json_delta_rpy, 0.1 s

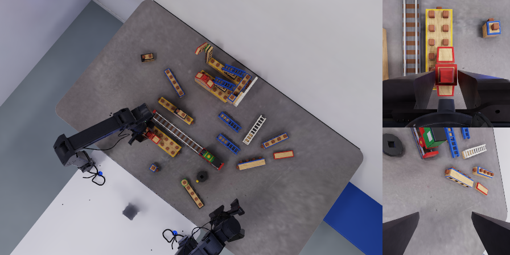R 271 -329 182, 65 7 -76, 74 -31 60, 76. L 294 139 124, -1 -35 -94, -100 1 0, 31. Camera 296 -116 1526, 10 9 -99, 61 -79 -1

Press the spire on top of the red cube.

{"left": {"position": {"x": 0.1, "y": 0.0, "z": -1.2}, "rotation": {"roll": 0.2, "pitch": 0.3, "yaw": 0.3}, "grip": 0.00}}
